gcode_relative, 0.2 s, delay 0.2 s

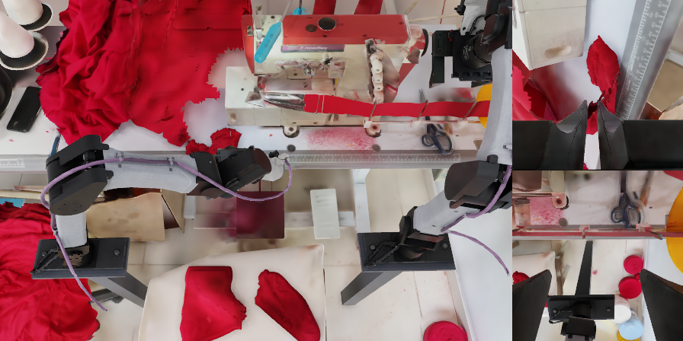R 280 -452 299, 47 -2 -88, -1 -100 2, 87. L 237 29 89, 77 -22 -60, -62 -10 -78, 9. Camera -265 -28 1018, 43 0 -90, -2 -100 -1

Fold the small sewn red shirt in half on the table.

T1 G91 G1 X0.0 Y0.0 Z0.0 A0.0 B0.0 C0.0 S87.0
T2 G91 G1 X-0.2 Y-0.1 Z0.8 A-0.3 B0.0 C0.1 S0.0
